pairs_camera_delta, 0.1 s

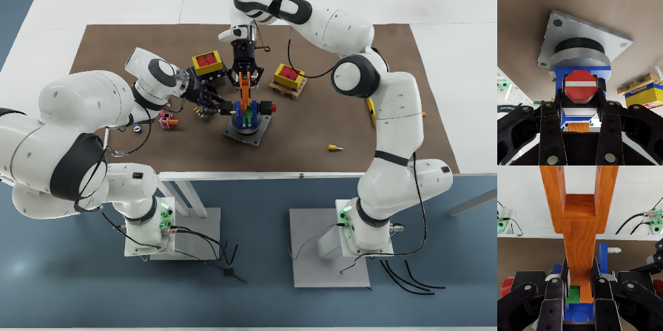R -10 -247 985, 5 100 7, -100 5 2, 23. L -94 -215 1036, 73 27 63, -1 -91 41, 39. Camera 982, -2 -42 -91

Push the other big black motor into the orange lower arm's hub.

R: position x=+0 y=+0 z=+0 grip=-23 | L: position x=+13 y=+0 z=+1 rotation rx=+0.0 ry=-0.4 rz=-0.8 grip=-39
